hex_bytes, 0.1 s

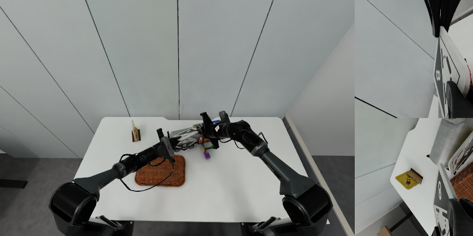R 92 619 430, -50 70 51, 36 70 -62, 4. L -6 645 403, 79 13 60, 35 70 -62, 4. Camera 955, -1 77 63, 100 2 0

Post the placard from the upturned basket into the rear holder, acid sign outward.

7FB80E802800800800D5A8098107F57F880D804FFF
